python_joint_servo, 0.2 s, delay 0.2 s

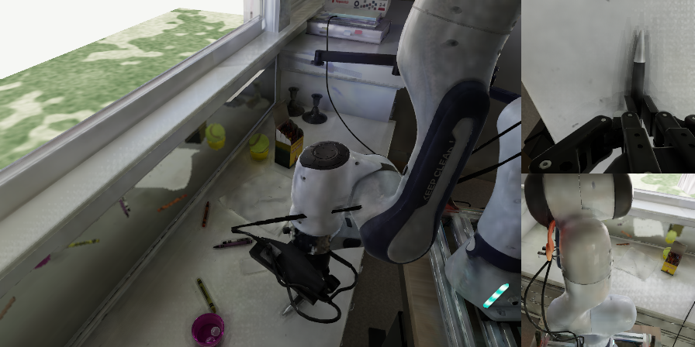R joints 8 8 6 -160 -4 169 141, 364 101 14, 0 0 -100, 85 -53 0, 12. Camera 378 511 645, 15 -77 -63, -98 -19 0
arm.servo_j([0.144, 0.142, 0.103, -2.787, -0.073, 2.947, 2.460])
arm.gripper.move(0.012)

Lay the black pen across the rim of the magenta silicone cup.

arm.servo_j([0.143, 0.138, 0.104, -2.793, -0.073, 2.949, 2.460])
arm.gripper.move(0.000)
